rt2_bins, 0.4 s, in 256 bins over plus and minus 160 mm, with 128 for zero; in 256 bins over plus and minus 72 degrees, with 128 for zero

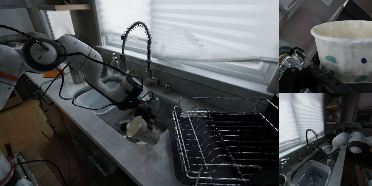R 431 -325 99, -74 -68 1, -42 45 -79, 77. Camera 126 -572 537, 64 55 -53, 64 -77 -3

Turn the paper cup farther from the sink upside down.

0 128 128 128 66 80 144 32
